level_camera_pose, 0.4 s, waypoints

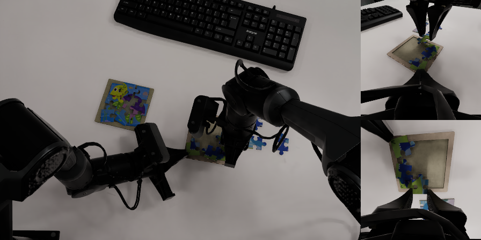R 105 817 241, 1 100 -7, 26 7 96, 28. L -6 837 212, 78 53 33, 39 0 -92, 0. Camera 852, -1 94 33, 100 1 0
R526704310501600493526507596028 L498709303578553533539500408000

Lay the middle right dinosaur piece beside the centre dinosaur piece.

R556703308498600500514500599026 L498710303577555532539499408000
